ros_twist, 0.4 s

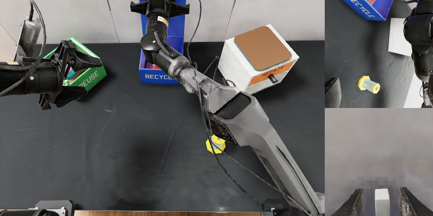R 619 11 242, 100 -9 -4, -9 -100 -1, 31. L 288 171 292, 44 -62 -65, 35 -55 76, 78. Camera -1 -5 718, 44 3 -90, 0 -100 -3

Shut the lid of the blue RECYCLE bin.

right_twist: {linear: {x: -0.006, y: -0.002, z: 0.001}, angular: {x: 0.00, y: -0.01, z: -0.06}}
right_gripper: {position: 0.032}
left_twist: {linear: {x: 0.000, y: 0.000, z: 0.000}, angular: {x: 0.00, y: 0.00, z: 0.00}}
left_gripper: {position: 0.079}
